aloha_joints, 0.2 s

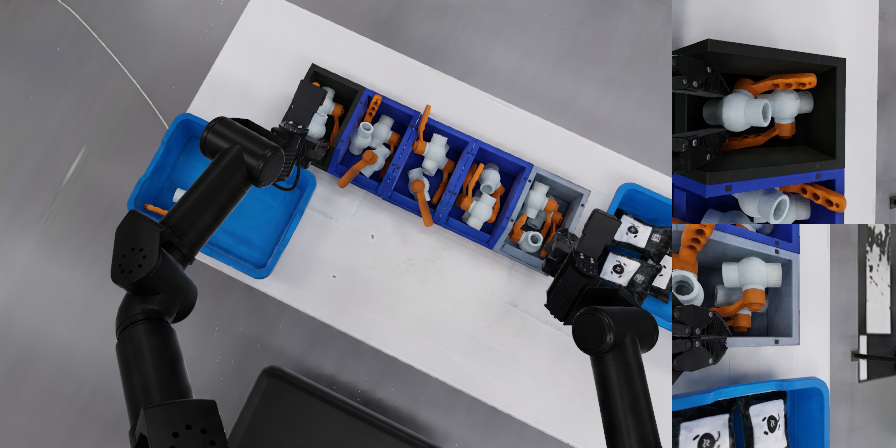R joints -50 -29 55 -72 -85 40 -42, 621 -171 70, 58 1 -82, 2 -100 0, 3. L joints -49 41 -48 -61 74 54 18, 584 368 35, 44 1 -90, 1 -100 0, 37. Camera 210 125 1410, 17 8 -98, 45 -89 0
[-0.859, 0.722, -0.833, -1.063, 1.291, 0.942, 0.310, 0.34, -0.869, -0.506, 0.969, -1.249, -1.482, 0.702, -0.741, 0.03]

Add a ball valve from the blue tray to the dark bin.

[-0.852, 0.771, -0.795, -1.156, 1.364, 0.995, 0.384, 0.36, -0.868, -0.506, 0.970, -1.248, -1.482, 0.704, -0.741, 0.00]
